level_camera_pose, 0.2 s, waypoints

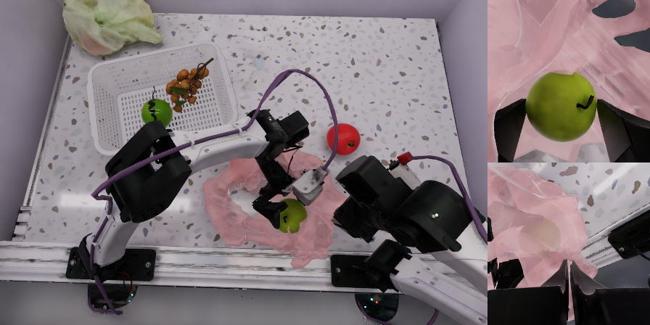R 183 659 119, -5 96 28, 70 24 -67, 1. L 98 744 147, 48 50 -72, -73 -23 -64, 85. Camera 798, -1 94 34, 100 1 0
R546665280495596528570524433001 L525686287548550428427477436085

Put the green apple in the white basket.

R546665280494595529570525433000 L525691286549551429428477434086
